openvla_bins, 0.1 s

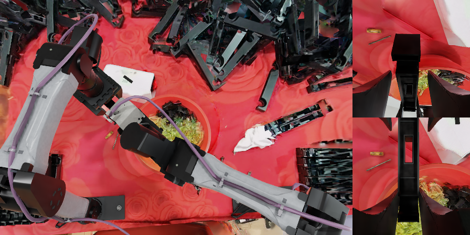R -114 30 656, -58 -38 72, 66 -74 14, 26. L -191 -37 670, 0 21 98, 66 -74 16, 51. Camera 784, 0 -18 -98

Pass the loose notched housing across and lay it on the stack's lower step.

128 128 128 128 128 128 0 128 128 128 128 128 128 154
